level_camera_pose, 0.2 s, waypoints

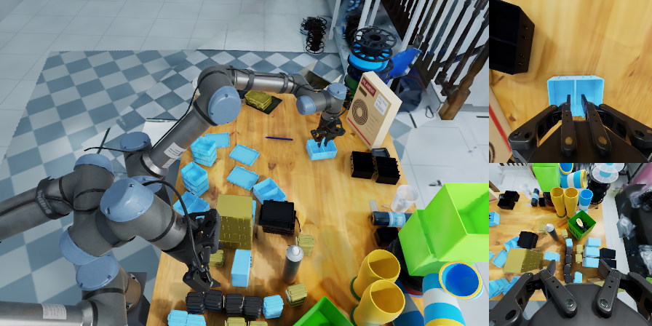R -59 730 305, 48 88 -2, -2 -1 -100, 88. L 360 1102 1043, 0 100 0, -99 -1 -16, 25. Camera 1159, 0 77 64, 100 0 0
R485683326548588498498499400088 L590776511500600500401499484025

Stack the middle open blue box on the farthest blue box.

L590771511500600500401500484024
